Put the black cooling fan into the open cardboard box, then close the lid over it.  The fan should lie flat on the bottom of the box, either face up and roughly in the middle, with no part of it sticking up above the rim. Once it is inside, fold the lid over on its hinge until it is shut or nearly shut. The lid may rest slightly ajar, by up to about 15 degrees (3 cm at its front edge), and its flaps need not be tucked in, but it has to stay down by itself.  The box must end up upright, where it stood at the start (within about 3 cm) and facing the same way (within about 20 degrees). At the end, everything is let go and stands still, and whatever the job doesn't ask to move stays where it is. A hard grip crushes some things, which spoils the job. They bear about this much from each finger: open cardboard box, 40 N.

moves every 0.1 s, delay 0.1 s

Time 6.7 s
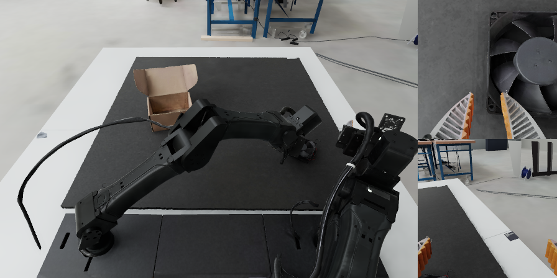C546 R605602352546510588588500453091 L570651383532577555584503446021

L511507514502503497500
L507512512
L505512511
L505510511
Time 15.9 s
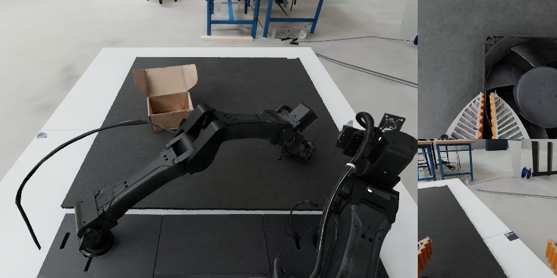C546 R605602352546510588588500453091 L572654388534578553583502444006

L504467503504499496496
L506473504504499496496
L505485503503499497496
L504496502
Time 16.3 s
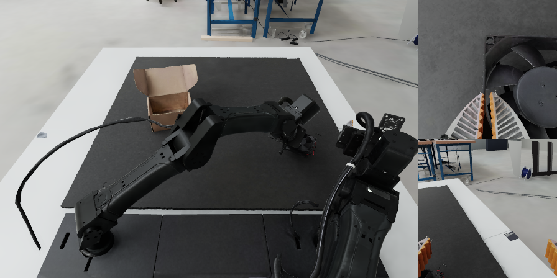C546 R605602352546510588588500453091 L572645388535576554583501444006

L502502501
L502502501
L501503502
L501503501
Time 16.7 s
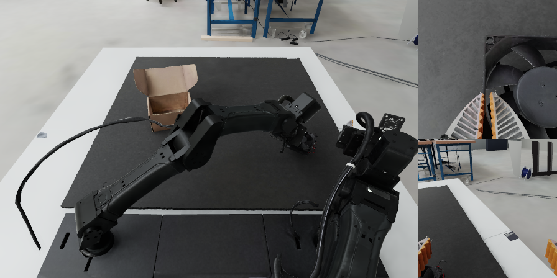C546 R605602352546510588588500453091 L572644389535575555583502444006

L501504501
L501504500
L501504500
L501505500
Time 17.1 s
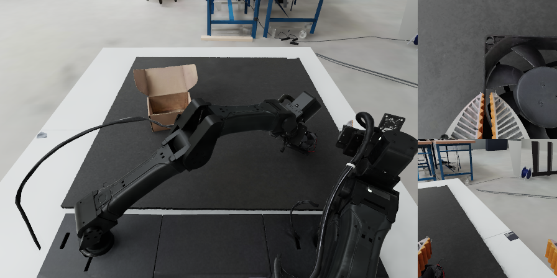C546 R605602352546510588588500453091 L572643389536575556583502444006

L501505500
L488497500499499501496
L476490500499498501496
L457478499497496502496
L447454503498494500496
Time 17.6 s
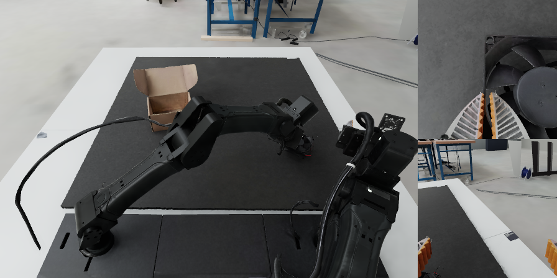C546 R605602352546510588588500453091 L567648387532578554583504445006

L451439510500493496496
L457441512501493494496
L460456507499494495496
L470480500498496498496
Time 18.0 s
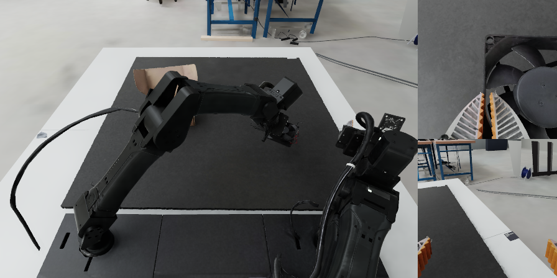C546 R605602352546510588588500453091 L552632390529577556587504450006

L467490498496496501496
L463489499495495501496
L456483501495494500496
L463479501496495499496
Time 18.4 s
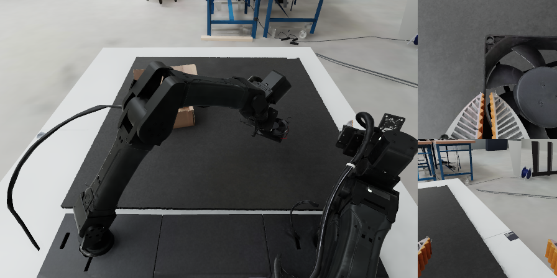C546 R605602352546510588588500453091 L543630391525579556589504454006

L462479502496494499496
L460484500496494499496
L453490498494493501496
L460493498494494501496
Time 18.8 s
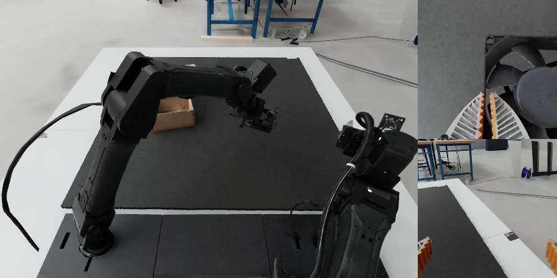C546 R605602352546510588588500453091 L532623394523579557591503460006

L460491501494494501496
L459493501494493500496
L452495500493492501496
L460495499494494501496
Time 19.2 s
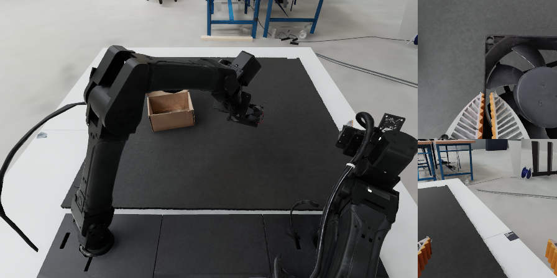C546 R605602352546510588588500453091 L521621398518580557594503466006

L460495500494493501496
L460497500494493500496
L453500501493491501496
L460500499494493500496
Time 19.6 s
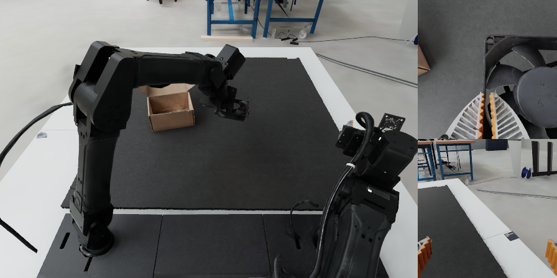C546 R605602352546510588588500453091 L510619402513582556597503474006

L461500501494492500496
L461501501493492500496
L456502504493491500496
L463502501494492500496
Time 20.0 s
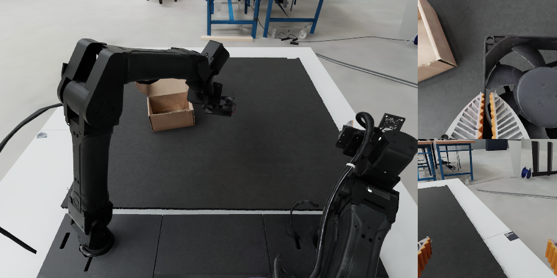C546 R605602352546510588588500453091 L498619406507583555598503483006

L463501502494492499496
L464502502494492499496
L459503505493491499496
L465502503494492499496
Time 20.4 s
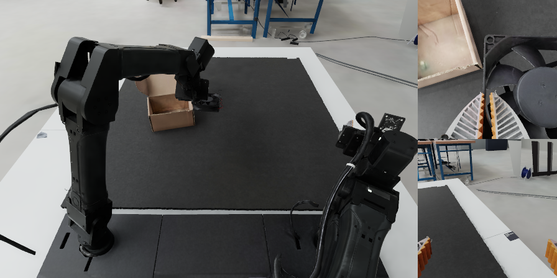C546 R605602352546510588588500453091 L487620411502585553600503492006

L466503505494492499496
L468503508494492498496
L465505512494491498496
L471508509493493499496
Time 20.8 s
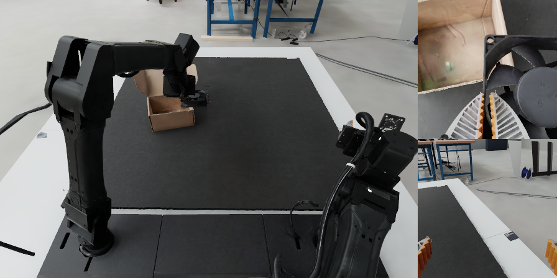C546 R605602352546510588588500453091 L476619416497585552600502502006

L470515508492493499496
L473518507491494499496
L474516508491494499496
L474514508492494499496
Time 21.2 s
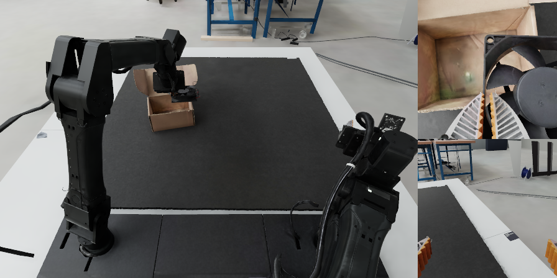C546 R605602352546510588588500453091 L466620422494586550599501510006

L481512502493496499496
L486513498493497499496
L489512497493498499496
L490512499493498499496
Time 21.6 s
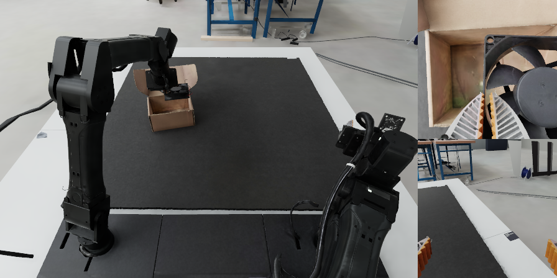C546 R605602352546510588588500453091 L460620426491587548599501516006

L489512498493498499496
L490512497493498499496
L491512496493498499496
L492512496493498499496
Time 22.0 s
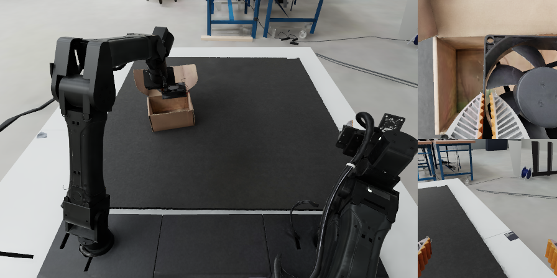C546 R605602352546510588588500453091 L457621428490587547598501518006

L492512496493498499496
L494512494493499499496
L495512493494499499496
L497511491494500499496
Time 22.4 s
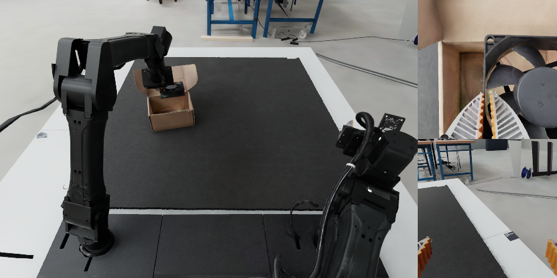C546 R605602352546510588588500453091 L455621430489588546598502520006

L498511492494500499496
L498511492494500499496
L498511492494500499496
L498509493495500499496
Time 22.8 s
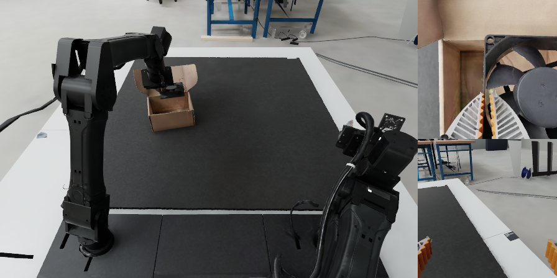C546 R605602352546510588588500453091 L455622429489589545598502520006

L499506495497500499496
L500503496
L501502498
L500502498
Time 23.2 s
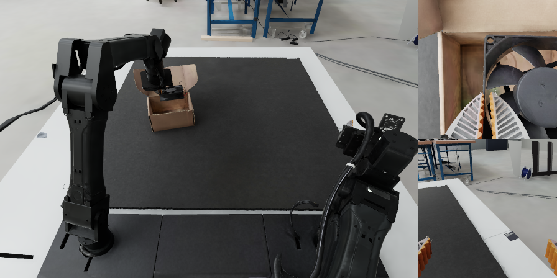C546 R605602352546510588588500453091 L455623428490590543598501520006

L500502498
L500502498
L500501498
L500500499
hold
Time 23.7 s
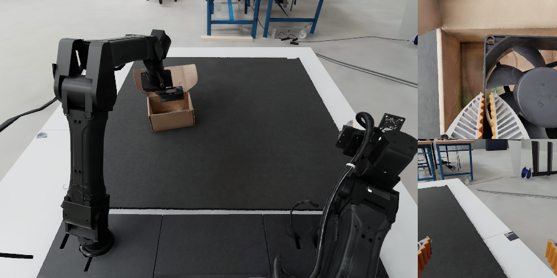C546 R605602352546510588588500453091 L455624428490590542598502520006

hold
L500498501
L500497501
L497505503
L493512505
L492522506
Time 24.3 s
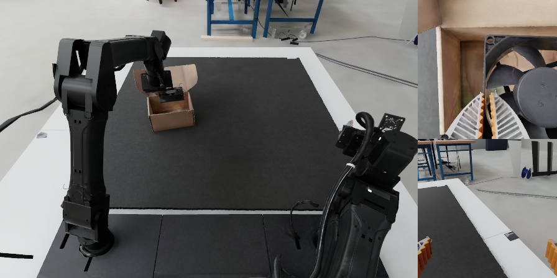C546 R605602352546510588588500453091 L454625427490591541598502520006

L493528507
L496536507
L500542507
L501544507
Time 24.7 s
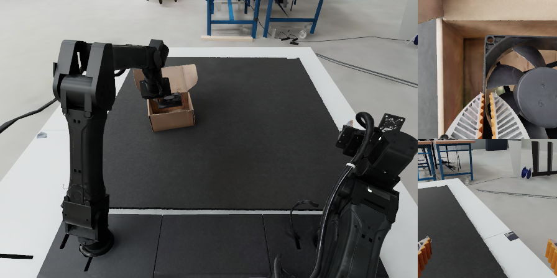C546 R605602352546510588588500453091 L452633427489591541598502522006

L501542507
L502533508
L502526509
L501521509500501499496
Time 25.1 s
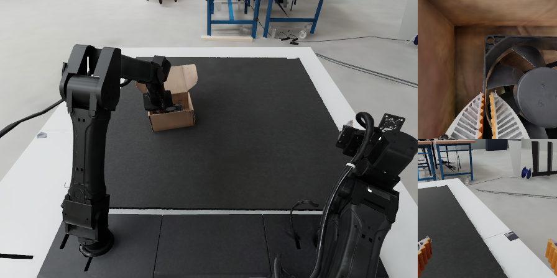C546 R605602352546510588588500453091 L452646427489591540598502522006

L501519507496501499496
L500516505494501499496
L500515502493502499496
L499511499494502499496
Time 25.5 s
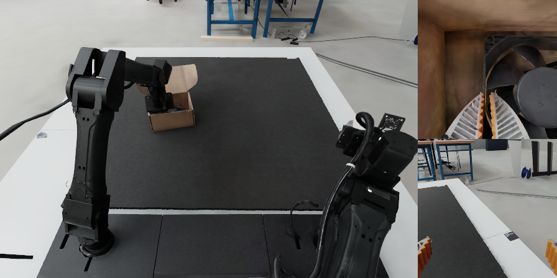C546 R605602352546510588588500453091 L452650429490591540598501521006

L499508498495501500496
L499508497495501500514
L499508497496501500512
L498508497496501500509
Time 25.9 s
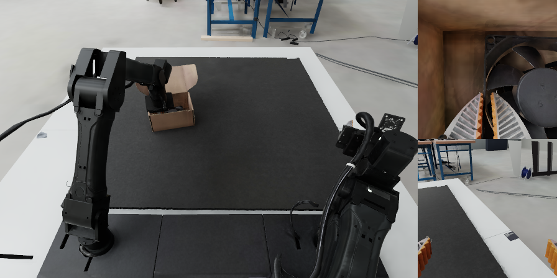C546 R605602352546510588588500453091 L453650429491592538598501521012

L498508498497501501500
L498505498
L500502498
L501491495
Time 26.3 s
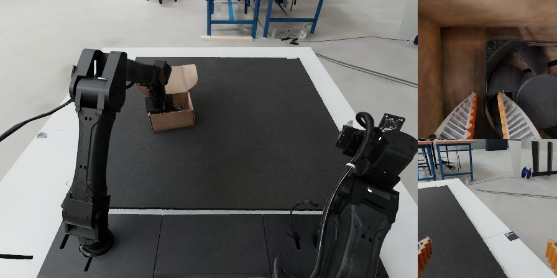C546 R605602352546510588588500453091 L452652429492593536598501521017

L501481492
L501463493
L502446494
L502432496
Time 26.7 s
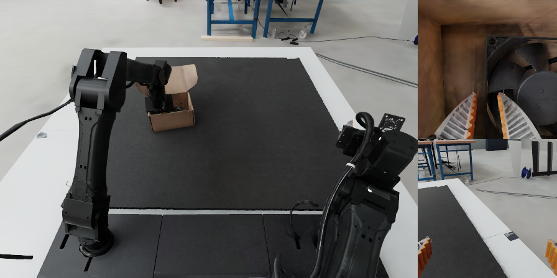C546 R605602352546510588588500453091 L452650428491594533598502521017

L503425499503500499500
L502442497503500499500
L502464494
L501482491
